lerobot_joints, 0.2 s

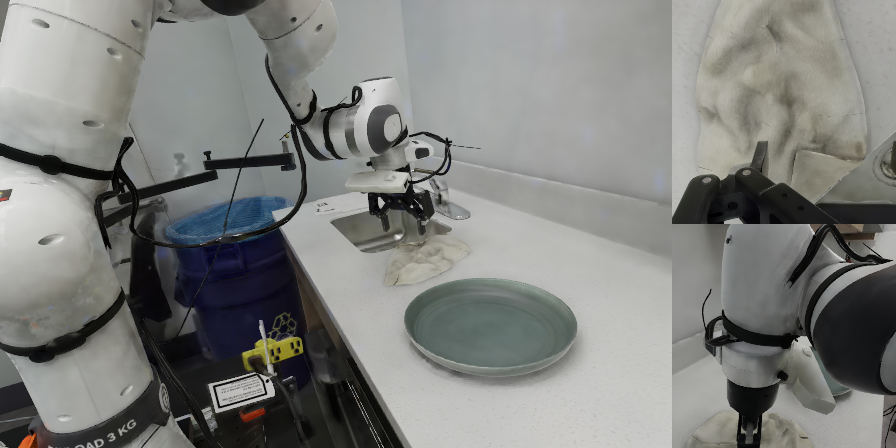R joints 14 29 19 -112 -13 147 5, 550 359 67, 10 9 -99, -60 80 1, 88. Camera 187 -449 404, 23 92 -31, 94 -30 -16
{"j1.pos": 14.5, "j2.pos": 29.0, "j3.pos": 18.9, "j4.pos": -111.6, "j5.pos": -13.3, "j6.pos": 147.1, "j7.pos": 5.0, "grip.pos": 100}

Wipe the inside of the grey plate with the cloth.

{"j1.pos": 16.3, "j2.pos": 32.6, "j3.pos": 16.8, "j4.pos": -110.1, "j5.pos": -15.2, "j6.pos": 149.5, "j7.pos": 7.7, "grip.pos": 100}
